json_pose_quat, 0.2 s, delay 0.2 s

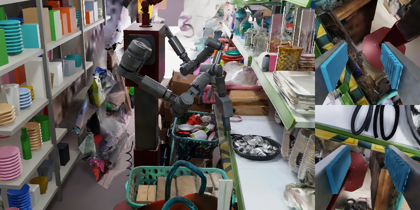R 416 -165 65, 19 5 -98, 27 -96 0, 41. L 298 38 144, -26 -46 -85, -88 48 1, 41. Base. Camera 307 -1882 792, -13 93 -34, 99 14 0
{"right": {"position": [0.416, -0.165, 0.065], "rotation": [0.013, -0.986, -0.133, -0.100], "gripper": 0.041}, "left": {"position": [0.298, 0.038, 0.144], "rotation": [0.238, 0.491, -0.827, 0.135], "gripper": 0.041}, "base": [0.000, 0.000, 0.000]}

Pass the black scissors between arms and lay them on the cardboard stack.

{"right": {"position": [0.416, -0.164, 0.064], "rotation": [0.014, -0.986, -0.133, -0.100], "gripper": 0.040}, "left": {"gripper": 0.040}, "base": [0.019, 0.005, 0.006]}
